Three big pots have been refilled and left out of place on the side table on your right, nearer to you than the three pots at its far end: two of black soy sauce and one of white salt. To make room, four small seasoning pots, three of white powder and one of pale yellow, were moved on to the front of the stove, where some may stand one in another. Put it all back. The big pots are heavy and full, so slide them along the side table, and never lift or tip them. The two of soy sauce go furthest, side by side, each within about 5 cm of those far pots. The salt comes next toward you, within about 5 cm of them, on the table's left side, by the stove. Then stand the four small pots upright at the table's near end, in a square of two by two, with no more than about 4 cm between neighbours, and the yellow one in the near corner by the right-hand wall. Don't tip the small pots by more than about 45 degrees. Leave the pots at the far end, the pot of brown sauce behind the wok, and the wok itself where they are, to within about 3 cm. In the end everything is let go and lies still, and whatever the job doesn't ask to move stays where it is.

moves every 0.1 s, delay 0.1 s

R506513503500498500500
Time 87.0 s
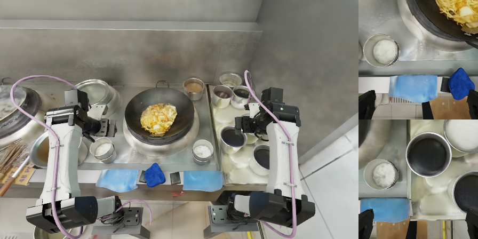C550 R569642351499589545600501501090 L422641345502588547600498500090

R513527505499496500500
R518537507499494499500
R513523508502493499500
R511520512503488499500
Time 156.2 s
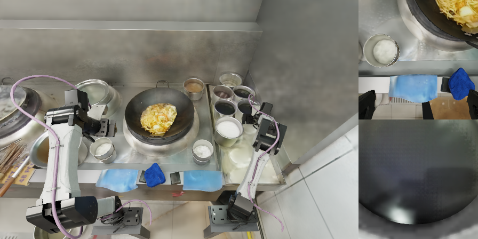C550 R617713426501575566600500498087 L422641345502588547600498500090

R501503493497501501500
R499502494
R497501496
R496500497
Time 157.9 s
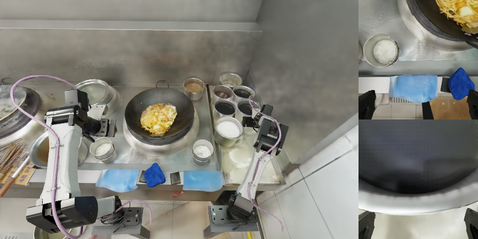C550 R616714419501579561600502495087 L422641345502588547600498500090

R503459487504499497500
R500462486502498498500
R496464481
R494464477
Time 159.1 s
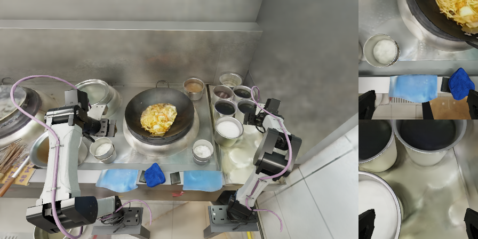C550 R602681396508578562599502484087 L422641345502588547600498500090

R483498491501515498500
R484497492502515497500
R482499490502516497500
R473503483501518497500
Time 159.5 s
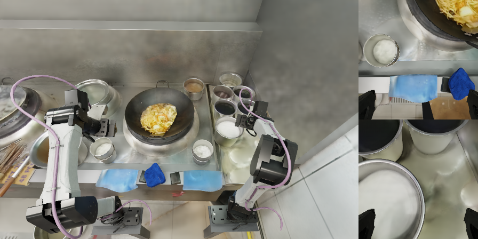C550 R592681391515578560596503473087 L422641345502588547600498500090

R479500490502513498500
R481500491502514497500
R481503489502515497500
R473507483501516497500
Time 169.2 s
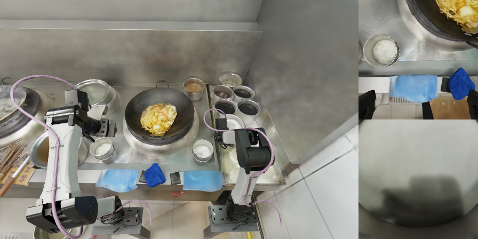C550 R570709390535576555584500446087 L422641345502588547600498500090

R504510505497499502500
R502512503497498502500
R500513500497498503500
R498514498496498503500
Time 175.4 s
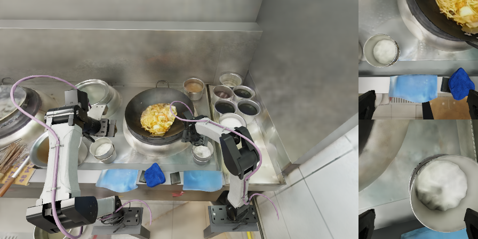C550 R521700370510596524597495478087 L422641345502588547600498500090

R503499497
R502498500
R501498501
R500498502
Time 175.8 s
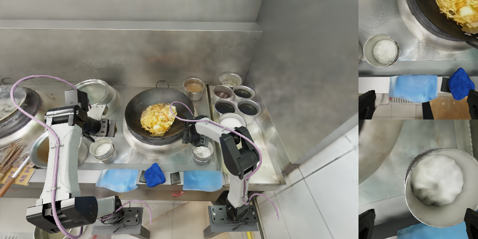C550 R522701368512597522597493478087 L422641345502588547600498500090

R500498503
R500498503
R501498503
R500498503
R500498502
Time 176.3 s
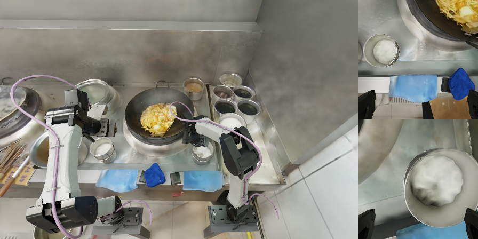C550 R522701368512597522597492478087 L422641345502588547600498500090

R500499502
hold
R495513504500500501460
R491524506500500501460
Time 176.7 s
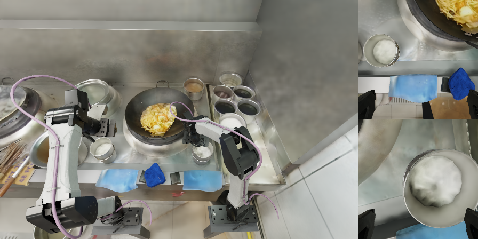C550 R522701368513597522597492478078 L422641345502588547600498500090

R491528506500500501470
R493531505500500500490
R496528503500500501495
R498526503
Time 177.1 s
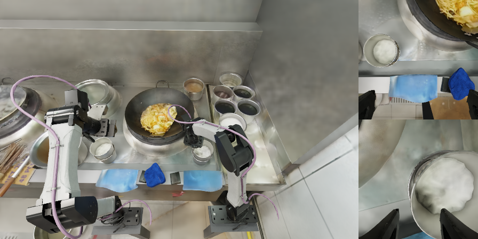C550 R520707370513597522597492478039 L422641345502588547600498500090

R499521502
R500519501
R500517500
R501518499
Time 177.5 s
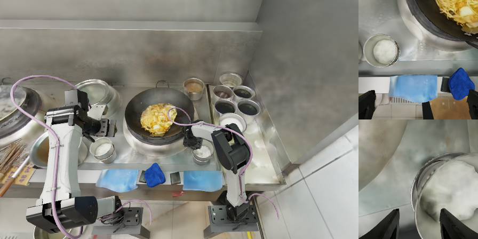C550 R519712371512597523597493478039 L422641345502588547600498500090

R502519499
R502518498
R503518498
R503516498
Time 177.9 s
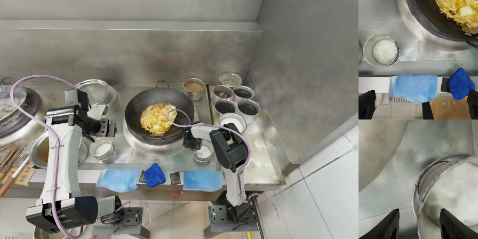C550 R519715372512596523597493478039 L422641345502588547600498500090

R503513498
R503510498
R503509497
R503509497
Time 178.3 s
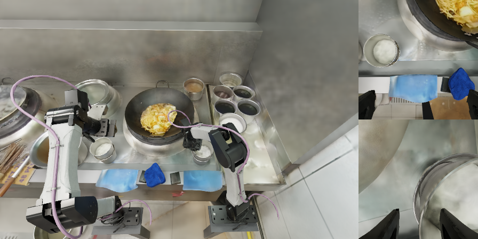C550 R519717372512596524597494478039 L422641345502588547600498500090

R502508496
R501505498
R500502499
hold
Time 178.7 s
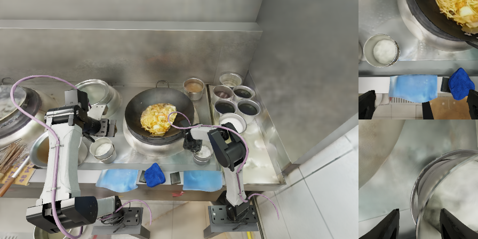C550 R519719371512597523597493478039 L422641345502588547600498500090

hold
R500500500500500500462
R500500500500500500462
R501500500500500500483
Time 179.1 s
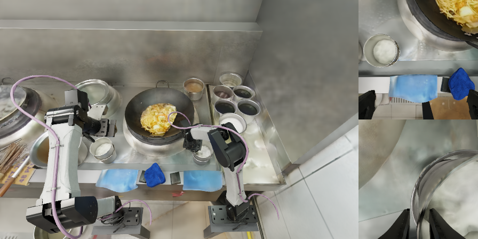C550 R519719371512597523597493479012 L422641345502588547600498500090

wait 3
R498490505502500500496
R496481512504500501496
R495469513504500501496
R494458515505500501496
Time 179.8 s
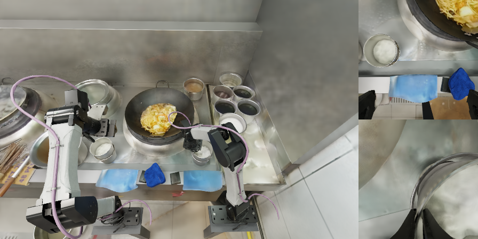C550 R519719371511597522597494478006 L422641345502588547600498500090

R495449515506500501496
R496443513506500501496
R497437512507500502496
R497432511507500502496
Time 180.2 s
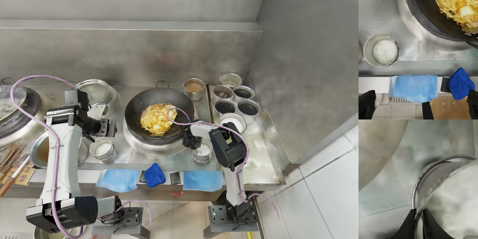C550 R518713372512597520597492479006 L422641345502588547600498500090

R498442510508500502496
R499455509507500501496
R500467507506500501496
R501471506506500500496
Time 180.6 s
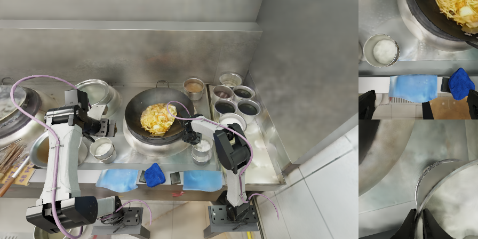C550 R517704373511597521597494479006 L422641345502588547600498500090

R500471508507500501496
R499471510507500501496
R498472510507500501496
R499478509506500501496
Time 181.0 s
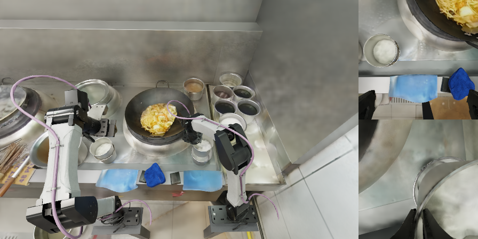C550 R517701373511597522597494479006 L422641345502588547600498500090

R501488505504500500496
R503499501
R503504500
R502505500
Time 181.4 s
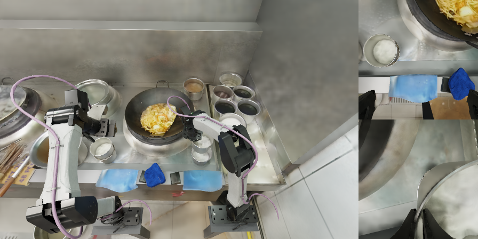C550 R517696375509596526598497479006 L422641345502588547600498500090

R501504500
R501505500
R500505500
R500504500
R500505500
R500504500
R500504500
R500504500
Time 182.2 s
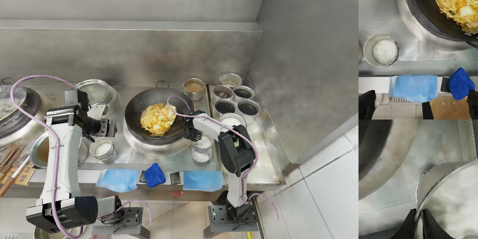C550 R517696375510596526598496478006 L422641345502588547600498500090

R500504500
R501504499
R501504499
R501503499
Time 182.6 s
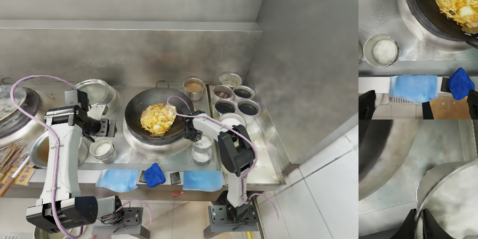C550 R517696375510596526598496478006 L422641345502588547600498500090

R501502499
hold
hold
hold
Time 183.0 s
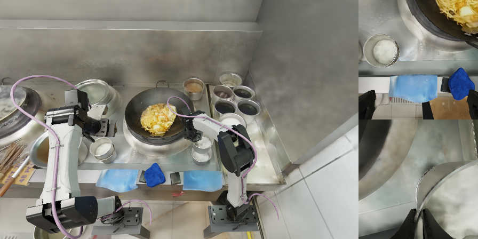C550 R517697375510596526598496478006 L422641345502588547600498500090

hold
R513496495
R527492491
R539486487
R542475488
R538469489504498503496
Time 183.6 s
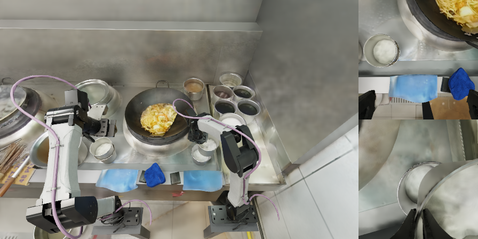C550 R527700372514597522597492477006 L422641345502588547600498500090

R534471489503497503496
R534478488501496503496
R535484488500496503496
R535486487500496503496
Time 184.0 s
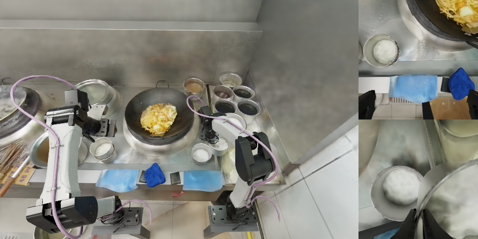C550 R542693370514596524597492475006 L422641345502588547600498500090

R535486488500496503496
R534486490501496503496
R534487492501495503496
R535490494501495503496
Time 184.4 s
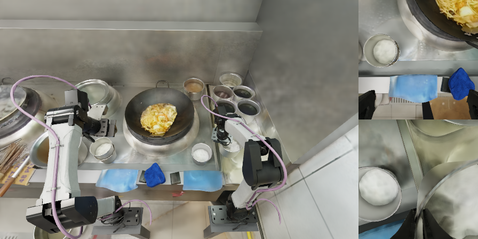C550 R557692367515597521596491474006 L422641345502588547600498500090

R535492498502495503496
R535493500502495503496
R534494505503494503496
R534494510504494503496
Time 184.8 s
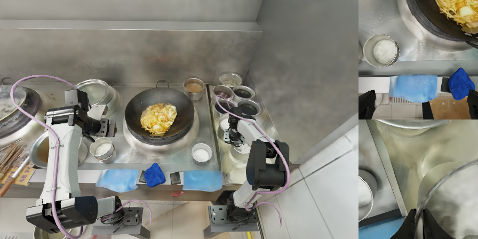C550 R572693364515597517596490474006 L422641345502588547600498500090

R534496514504494503496
R534498520504494503496
R535497526505494503496
R536495530507495502496
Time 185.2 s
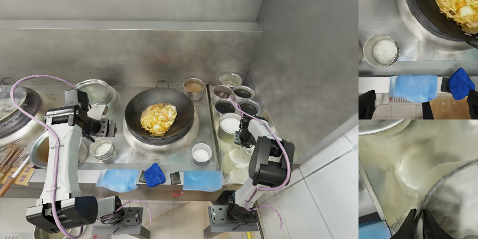C550 R585696363514598514596490475006 L422641345502588547600498500090

R536498531508495501496
R536502530508495501496
R535505529507495501496
R534510528508496501496
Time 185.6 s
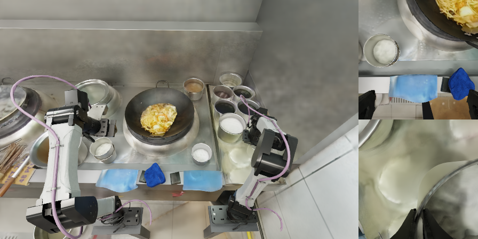C550 R598699367513598513596490476006 L422641345502588547600498500090

R531511528509496501496
R526509526509496501496
R517509525509496501496
R510506525510497500496
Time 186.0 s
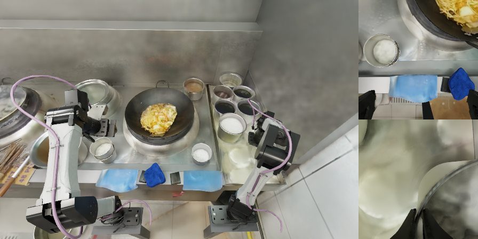C550 R608708369512599511597491477006 L422641345502588547600498500090

R504505524510497500496
R501501522510498501496
R499503518508498501496
R498505514507498502496
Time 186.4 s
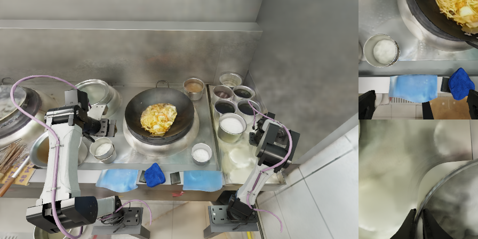C550 R610711372513598515597490478006 L422641345502588547600498500090

R497506513506498502496
R497507513506499502496
R497506513506499502496
R497505513507499502496
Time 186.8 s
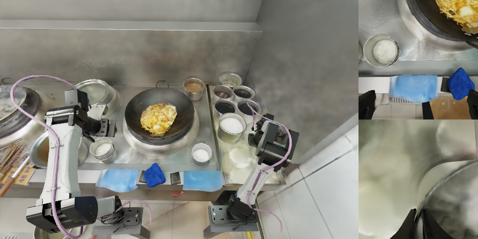C550 R610714372513598515597490478006 L422641345502588547600498500090

R497503513507499502496
R498500514507499502496
R498499514506499502496
R497499513506499502496
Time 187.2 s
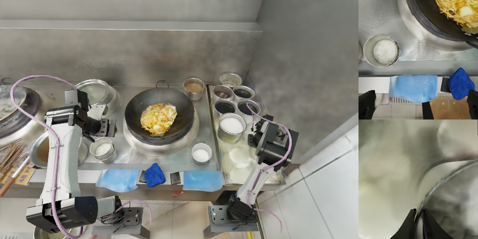C550 R610715372514598515597490478006 L422641345502588547600498500090

R497499512506499502496
R497499512506499502496
R497499512506499503496
R497499511505499502496
R497499509504499502496
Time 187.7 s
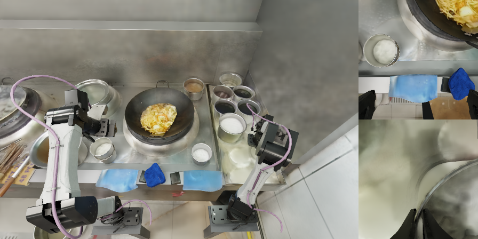C550 R610715373513598518597491478006 L422641345502588547600498500090

R497499506
R498499504
R499499502
hold
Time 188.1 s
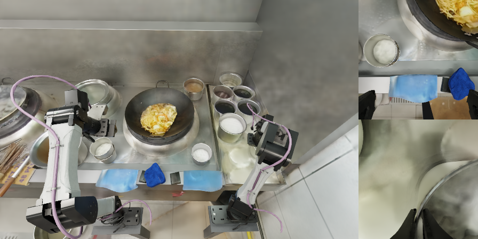C550 R610715375512597520597493479006 L422641345502588547600498500090

hold
R500499501500500500534 L500500500500500500460
R500499500500500500534 L500500500500500500460
R499500499499500501524 L500500500500500500466
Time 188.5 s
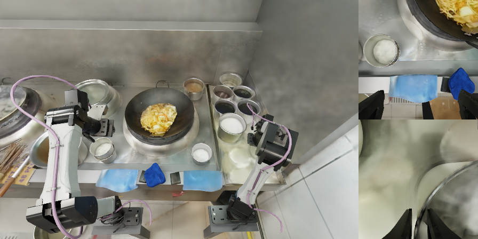C550 R610715375512597521597492478026 L422641345502588547600498500062

R498501497 L500500500500500500487
R497501496 L500500500500500500493
R496502495
R496503494497500502500
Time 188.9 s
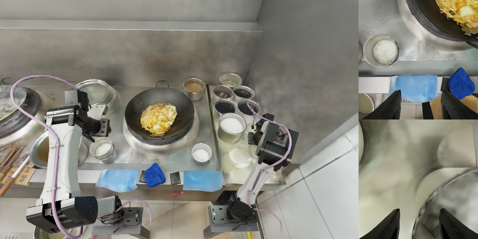C550 R611714376513597522597492478038 L422641345502588547600498500039

R497503495
R497492496 L494513505
R497480497 L489526510
R498478498 L489527510
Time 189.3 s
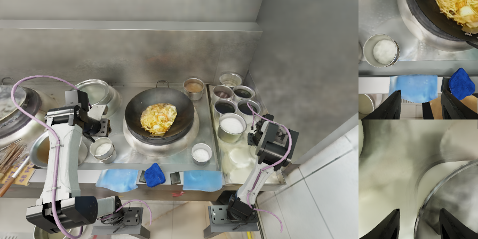C550 R610714375512597520597493478038 L422641345502588547600498500039

R495469498 L487527513501500501500
R490461497503500500500 L486526518502501502500
R490464498503501500500 L488523516
R478470498504500501500 L488525516500501502500
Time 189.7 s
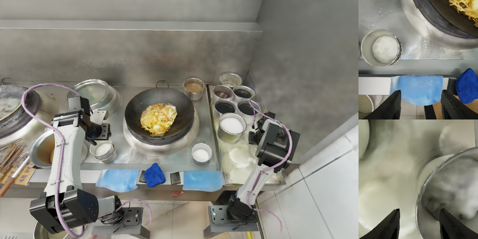C550 R609708373510598518597493478038 L417653347501590544600498501039

R465479497504500503500 L487525517
R457485494503500505500 L486527516500501503500
R452493491503501506500 L485530515499500503500
R452498491503502506500 L485530516498500504500
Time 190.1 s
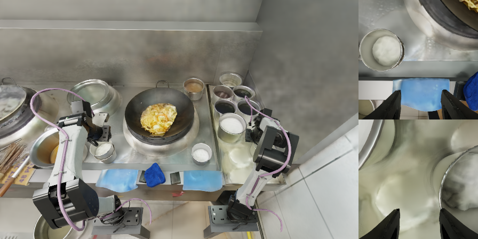C550 R599702373508597521598496480038 L414661351500591542600499501039

R453503491503502506500 L483530516498499504500
R454504494504502505500 L482531515498499505500
R455503497505503504500 L481531514498499505500
R456503498506503504500 L482531513497499505500
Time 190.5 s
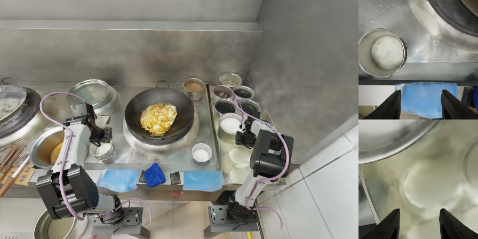C550 R584704368502598520598502480038 L411670354499592539600501501039

R456504499506503503500 L481531514498499504500
R457505499506504503500 L482531514498499504500
R457505499506504503500 L482532513498499504500
R458506499506504503500 L482532513498500504500
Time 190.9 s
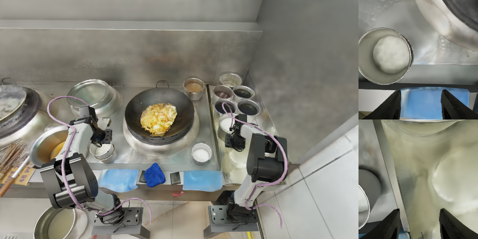C550 R569706366498598521598506481038 L407680358496593536600503502039

R459506499506504502500 L482532512499500504500
R462506499506504502500 L482531511499499503500
R474503500505504501500 L486523508
R480501501505505500500 L488519508
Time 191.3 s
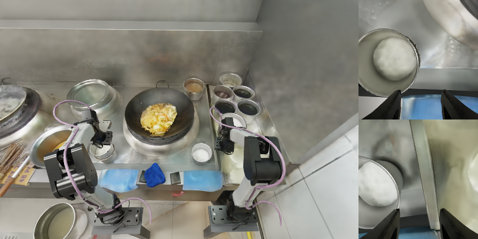C550 R555710364495597522598509482038 L403689361495594534600505502039

R484500502505505499500 L490517506
R483502500504503499500 L490518505
R485502499504503499500 L491518503
R490502499503503499500 L492516502
